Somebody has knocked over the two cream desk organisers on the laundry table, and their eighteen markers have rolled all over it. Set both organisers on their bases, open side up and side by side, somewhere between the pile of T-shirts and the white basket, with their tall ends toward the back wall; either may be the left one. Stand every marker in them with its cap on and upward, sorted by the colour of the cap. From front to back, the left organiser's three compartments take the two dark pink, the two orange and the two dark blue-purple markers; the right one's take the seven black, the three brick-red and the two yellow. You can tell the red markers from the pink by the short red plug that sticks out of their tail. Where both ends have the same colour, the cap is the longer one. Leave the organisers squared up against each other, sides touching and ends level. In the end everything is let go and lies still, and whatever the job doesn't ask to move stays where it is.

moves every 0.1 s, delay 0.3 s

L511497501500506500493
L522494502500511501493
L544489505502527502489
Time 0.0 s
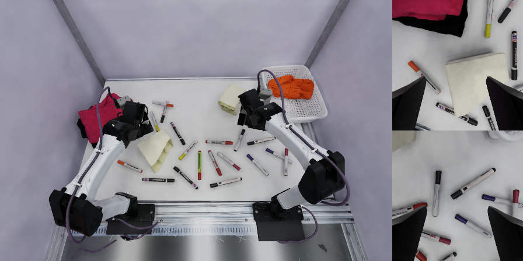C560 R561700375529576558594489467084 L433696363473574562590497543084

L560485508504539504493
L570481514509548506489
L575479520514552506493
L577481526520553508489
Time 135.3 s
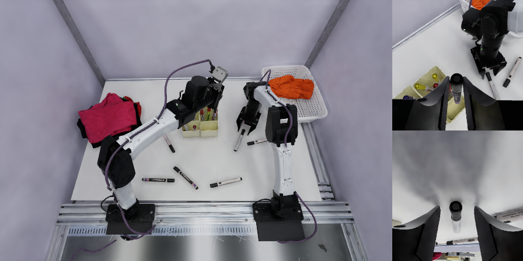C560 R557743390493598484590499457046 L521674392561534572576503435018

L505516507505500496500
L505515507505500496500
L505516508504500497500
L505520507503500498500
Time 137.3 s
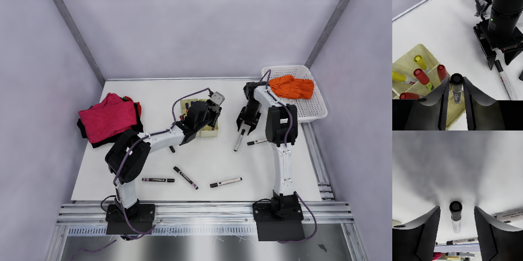C560 R557743390493598484590499457046 L521703393562532572575503434018

L500497501
L500498501
hold
hold
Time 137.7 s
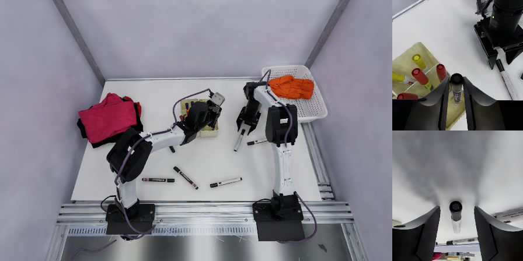C560 R557743390493598484590499457046 L522705393561532572575503434018

L500498500500500499514
L500498500500500499507
L500498500
hold
R500500499500500500460 L500488499
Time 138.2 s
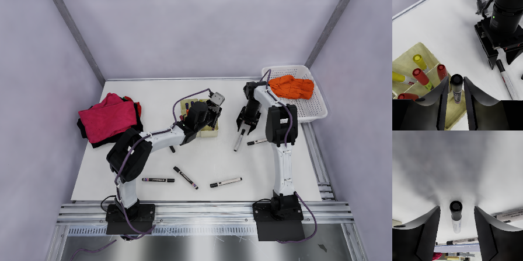C560 R557743390493599484590499457046 L521704393561532572575503434025

R500499499500500500460 L499476498
R500499499500500500467 L486467486500506507500
R500500499499500500486 L472458474501513513500
R500488498499500500486 L459463466503523524500
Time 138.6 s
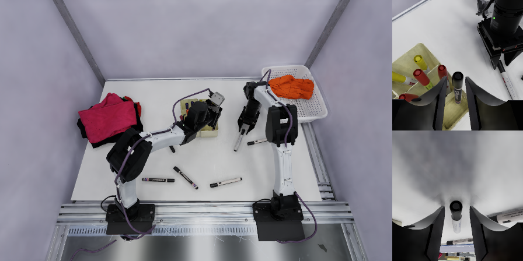C560 R557742390493599484590500457023 L521704393561532572576503435025

R500476498499500500486 L453475462505531532500
R490457494514497498490 L453504460503537540506
R479443488528494496490 L455527459500541545506
R466432482541491494490 L456538457498543547509
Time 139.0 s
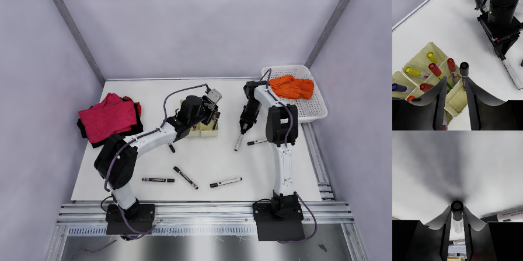C560 R557741391493599486590500457014 L513694389564537567568513428025

R455427493552491494490 L455537456499544547505
R453433508557492494490 L454534456500545546508
R458441514555495493490 L454535456500545545505
R463441520554497492490 L453538458499545545508
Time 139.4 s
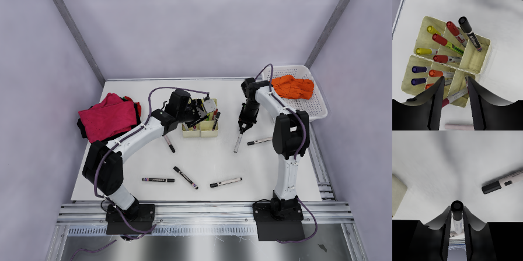C560 R550722382495600509594508466014 L500698383563561547531536412034

R467436524555499493490 L451541461499544545505
R471428528556500494490 L450544465499543546507
R474421530558499494490 L450550467499542548500
R479427532555500494490 L451559465498541549500
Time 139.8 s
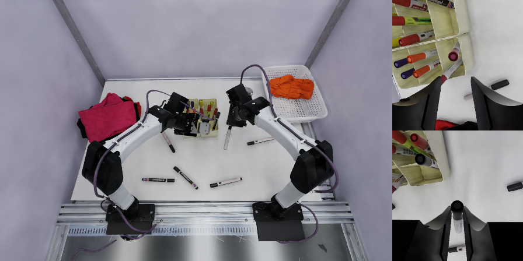C560 R533700377492582557598518489014 L488707374548583527478542412042

R484437531551501495490 L451564465497541550500
R490457527539503496490 L461559470497535542500
R494471522530504498490 L468552479497529535500
R497479517520504500490 L479541487498519523500
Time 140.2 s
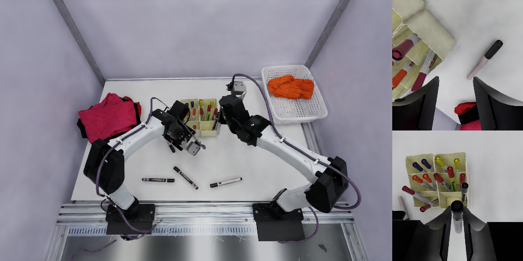C560 R523680380487544589599516507014 L476719369520596519434528430048

R500486513514504501490 L488533492499512515500
R501492510509504501490 L492527493498506509500
R501498508506504500490 L494525492498504506500
R501503506503503500490 L494523490496503506500
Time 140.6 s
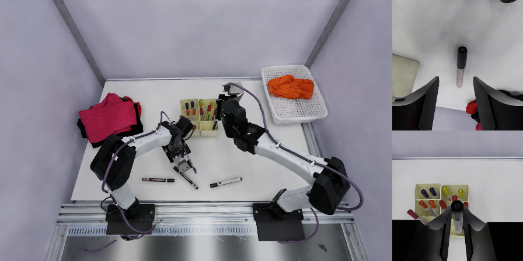C560 R521672385487520597599511511014 L469734364497599516414505450048

R501504506503503500490 L492522487496503506500
R500505505502503500490 L492516487495502506500
R499505504 L492512486495502506500
R498504504 L492509486495502506500
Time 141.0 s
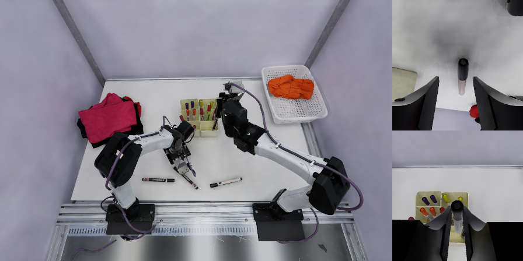C560 R521669386488515598599511510014 L469739365496598519412505452048

R498504502 L491508485495502506500
R498503501 L491508484494502506500
R499502499 L490509484494502507500
R499501499 L491508485494502506500
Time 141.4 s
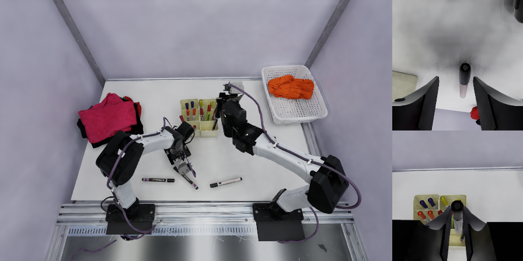C560 R521670387491513599599511508014 L469741366496598520412506452048

L492506487495501505500
L493504490496501504500
L495501494497500502500
L498500498
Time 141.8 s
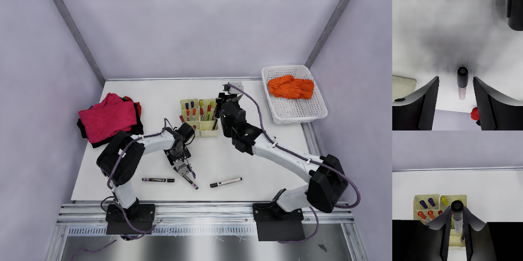C560 R521670387491513599599511508014 L469742364494598518412503453048

hold
hold
L501499502
L502499502
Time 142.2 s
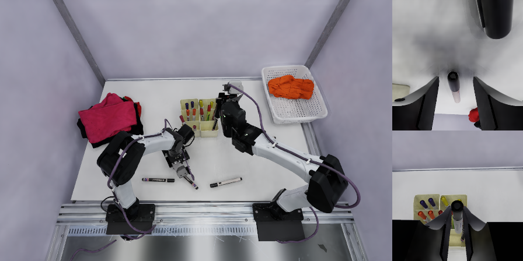C560 R521670387491513599599511508014 L467743362491598515411499454048

L502499502
L502499502
L501499502
L502499502
L502499502
L502499502
L501499502
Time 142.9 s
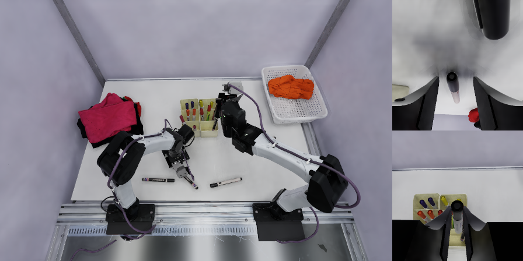C560 R521671387491514599599510508014 L467743362491598515411499454048

L502499502
R499511501500499500508 L502499502
R499523501 L502499502
R499537501 L501499502
R497544501 L502499502
R495542503502499503500 L502499502
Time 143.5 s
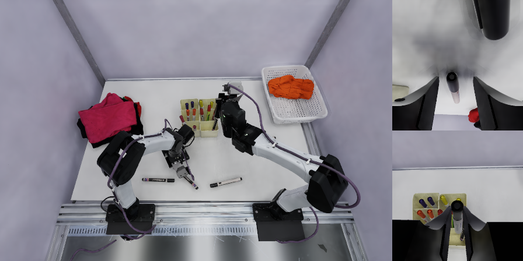C560 R521672387491514599599510508014 L467743362491598515411498454048

R494537503504499504500 L502499501
R494527504505499505500
R495520504505499506500
R496514504505499506500
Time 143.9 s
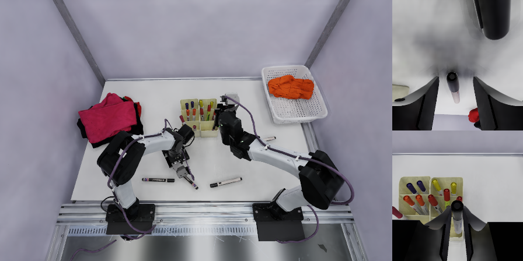C560 R522688386492519598600506507014 L467743362491598515411499454048

R496513502505499506500
R496515501505499505500
R497517501504499504500
R498517501504499504500
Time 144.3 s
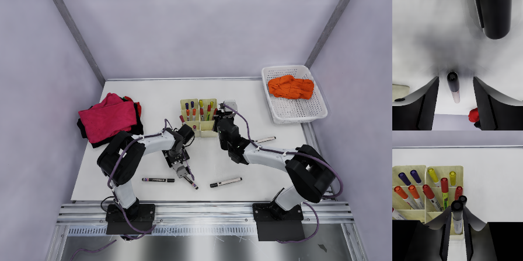C560 R522698386491518598599507508014 L467743362491598515411499454048

R498516501504499504500
R498515501504499504500
R498514501504499504500
R498506501504499504500
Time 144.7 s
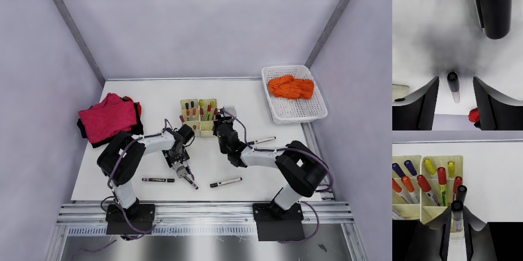C560 R522706386491518598599507508014 L467743362491598515411499454048

R498499501504499504500
R498494501503499504500
R498494501503500503500
R498496500502499502500
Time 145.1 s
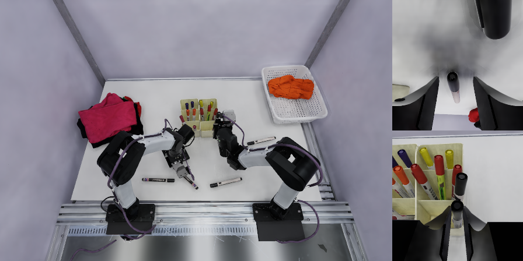C560 R522712386491517598599508508014 L467743362491598515411499454048

R498496500
R500497501
hold
hold
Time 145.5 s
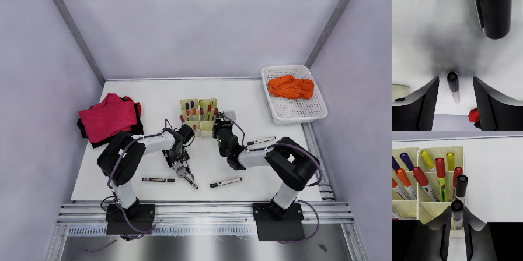C560 R521711386491516598599509508014 L467743362491598515411499454048

hold
hold
hold
hold
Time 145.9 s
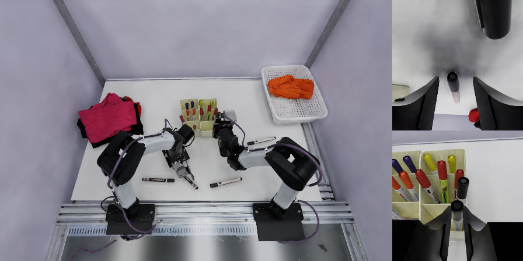C560 R521710386490514598599511509014 L467743362491598515411499454048

hold
R500501499500501500514 L500499500500500500460
R500501500500501500510 L500499500500500500460
R500500500500501500507 L500499500500500500465
R502501501 L500499501501500500486
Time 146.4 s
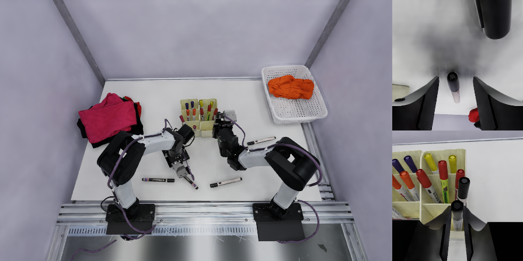C560 R521710386489514598599511509015 L467743362491598515411499454041

R502489499 L500484501501500500486
R502477498 L500470501501500500486
R514463482 L493448496499491489490
R526449468 L485431489498483478490
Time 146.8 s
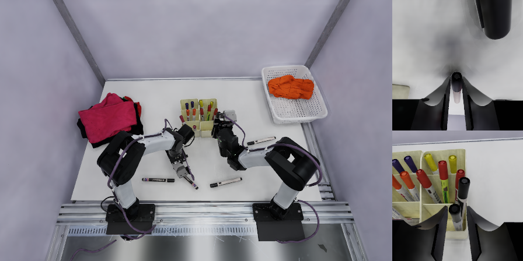C560 R521710386489514598599511509025 L467743362491598515411499454015

R539457461496494493500 L479428482494474466490
R549482459489488483500 L477433480492469460490
R545517469480478469507 L487446479488468456490
R537543477473471458507 L497454479486468454490
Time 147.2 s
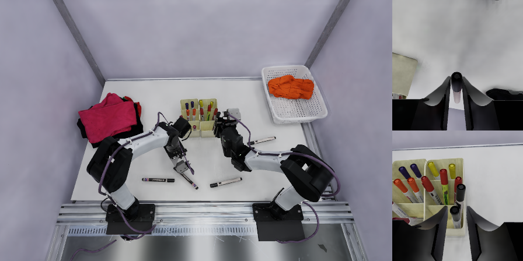C560 R524699381488512599599512511025 L466728363503599517416512447015

R526557482469465453509 L509455484487469451490
R517557482467460452500 L516452491489468449490
R514545483469458456507 L525449498490468448490
R514540485470457458505 L531448505491467447490
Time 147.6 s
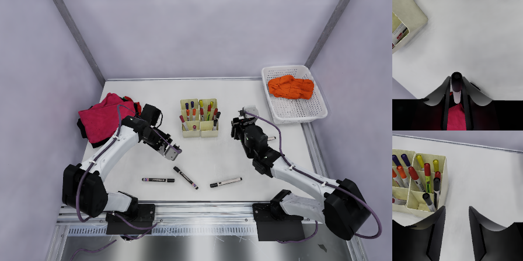C560 R540695374479525595597493523031 L458710360536591519450536422015

R516541484470457459506 L538450512492468446490
R519540484470458459500 L540454517492468447490
R522539485470458460500 L546453525493467447490
R525536486471459461500 L552448534494466447490
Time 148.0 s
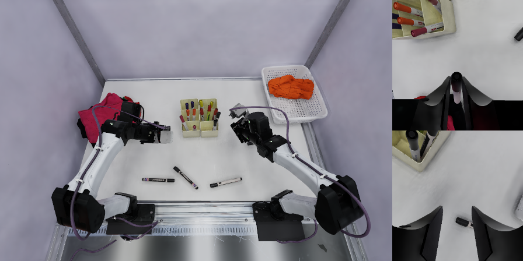C560 R546708373470562573575468558039 L461695360564570532499543410015

R528534488471460461500 L563445543496465446490
R530532488471461461500 L566442553497462446490
R530527489473463462500 L566449559498466455490
R530523489475465463500 L561457561499471464490
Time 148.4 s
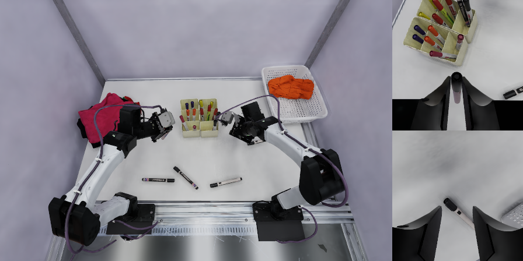C560 R551720373478588542533467588041 L474686364576542550543525413015

R525513488479472470500 L544462553503478474490
R519505489483477475500 L531460544508484481490
R514496490489486484500 L514464528510489486490
R511492491492491489500 L507469517509493489490
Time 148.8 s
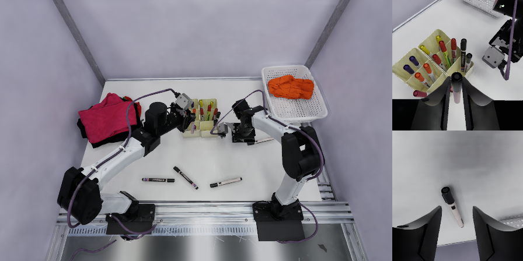C560 R557732374501599515493485599041 L497682377571525566568500427015

R509491491494496493500 L503474510508495492490
R507492492495497495500 L503477508507497493490
R506493492495498496500 L503479506506498494490
R506494492495499497500 L503479506506498494490
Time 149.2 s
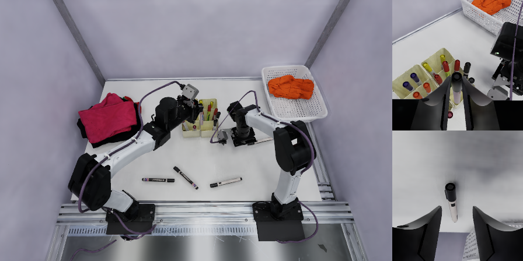C560 R560734373513599508478495597041 L502678384566518573575495434015

R505494493496499497500 L503481505506499494490
R504497493496500498500 L503486504505499496490
R503499494497500498500 L502492503503500498490
R502500496 L501497501
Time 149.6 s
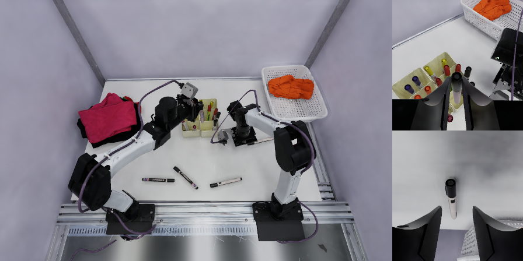C560 R560732373515599507476496597041 L502675385565514574576494435015

hold
hold
hold
hold
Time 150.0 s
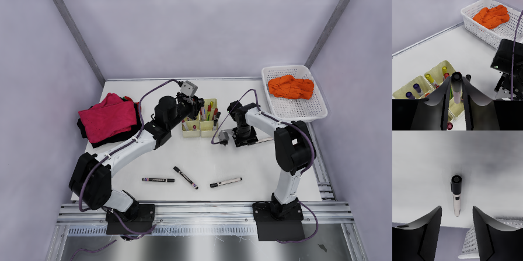C560 R561732371517598504475500597041 L503672386565510575576494435015

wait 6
R499510500 L499514500500500500508
R497520500 L499527500
R498527500 L500542500
R499530499 L500556500
R501526498 L500554500
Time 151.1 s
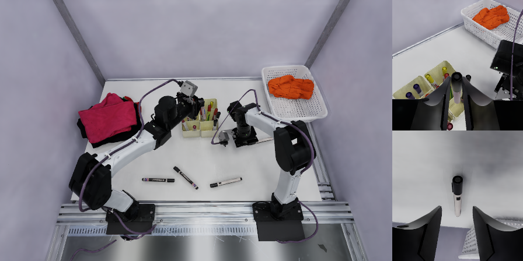C560 R561732371517598504475500597041 L503672386565509575576495435015

R500520500 L500544500
R500513500 L500530499502500498500
R500509499 L499525499503500498500
R501506498 L498526498503500498500
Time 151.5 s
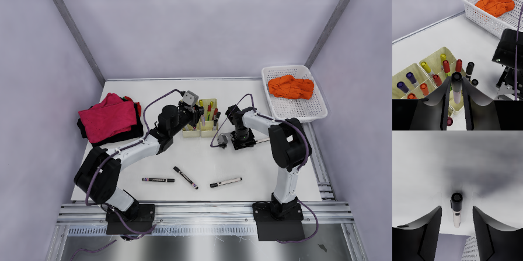C560 R561739371518598503475502597041 L503688386565513575576494435016

R502506496 L497529497
R502506495 L497531497
R502505496 L497530497
R501502498 L498526497
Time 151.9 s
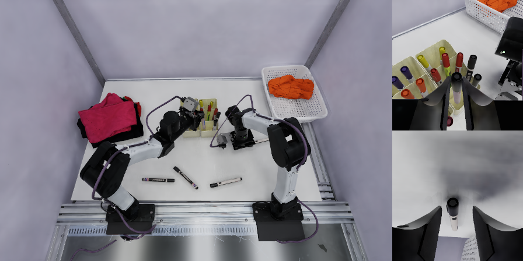C560 R560741372517598505475500597041 L503695386565511575576494435016

L498525496
L497517495
L497511496
L496505496
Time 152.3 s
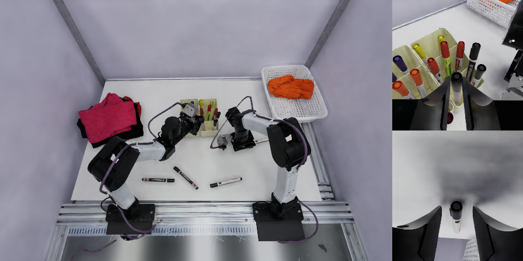C560 R561742371517598504475500597041 L503704386565511575576494435016

L497505496
L496508496
L497509495
L497509496
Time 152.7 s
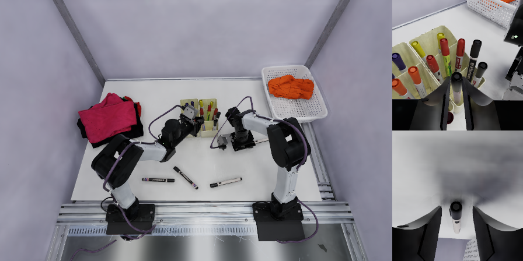C560 R561742371517598504476500597041 L503705386565509575576494435016

L498506497
L499504499
hold
hold
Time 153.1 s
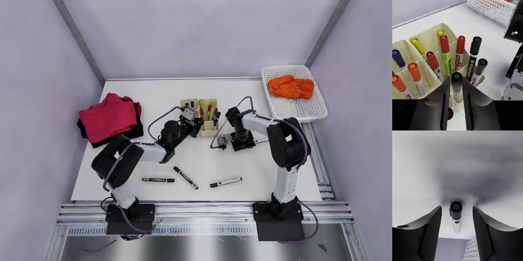C560 R561742371517598504476500597041 L502707385565509575576494435016

hold
hold
hold
R500500500500500500460 L500500500499500500514
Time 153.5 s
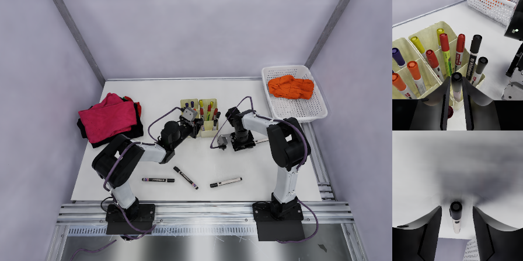C560 R561742371517598504476500597041 L502707385565509575576494435016

R500500500500500500460 L500500500499500500509
R500499500500500500473 L500500500499500500506
R500499500500500500483
R500485500501501501483 L500488498
R500470499501501501483 L499476497
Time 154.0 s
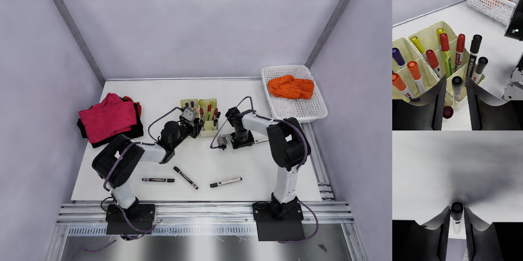C560 R561742371517598504476500597017 L502707385565509575576494435026

R493447496513511509490 L488467484492495500500
R485425495526520517490 L478457473486490499500
R473415493535528527490 L470468464473482497500
R466421488536532533490 L466492459461475498500
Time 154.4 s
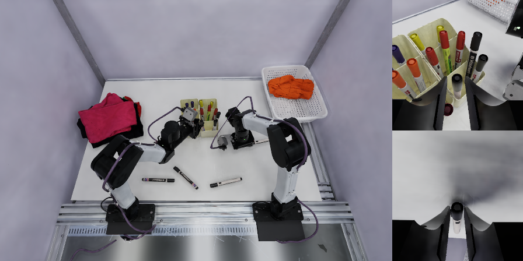C560 R561741370518598503476501597017 L502707384565512575576494435025

R460435490532532539490 L465523460449470500508
R456445494529532544490 L461543459442467502508
R452446501526531549490 L458552456440466503511
R448441506526529554490 L456551452440465503506
